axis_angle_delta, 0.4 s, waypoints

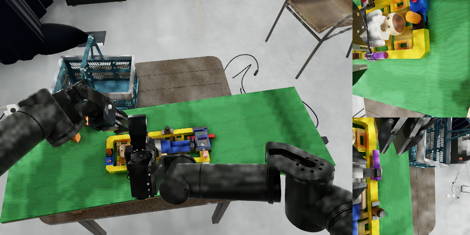R 542 71 211, 78 -6 -63, -7 -100 0, 27. L 595 115 237, 7 -51 -86, 99 -7 12, 20. Camera 143 37 937, 54 -9 -84, -17 -99 0

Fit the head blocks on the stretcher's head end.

right position: -2.5 0.2 3.9; rotation: 0.62 0.32 0.72 0.1; gripper: 2.8
left position: 0.0 0.0 0.0; rotation: 0.51 -0.02 0.86 0.1; gripper: 2.0
